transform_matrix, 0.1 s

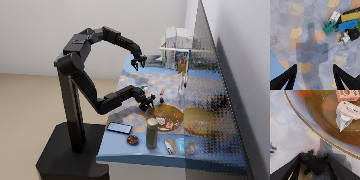R 509 -59 14, 64 -26 -73, -37 -93 0, 49. L 389 357 129, 28 -24 -93, -65 -76 0, 68. Camera 534 -1550 1217, -8 82 -56, 100 10 0
right matrix: 0.673 -0.372 0.639 0.509 -0.270 -0.928 -0.255 -0.059 0.688 -0.001 -0.726 0.014; gripper: 0.049
left matrix: 0.708 -0.650 0.277 0.389 -0.604 -0.760 -0.240 0.357 0.366 0.003 -0.931 0.129; gripper: 0.068

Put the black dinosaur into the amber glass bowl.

right matrix: 0.672 -0.372 0.640 0.508 -0.272 -0.928 -0.254 -0.055 0.688 -0.003 -0.725 0.023; gripper: 0.007
left matrix: 0.709 -0.649 0.276 0.389 -0.604 -0.761 -0.239 0.357 0.365 0.003 -0.931 0.129; gripper: 0.069
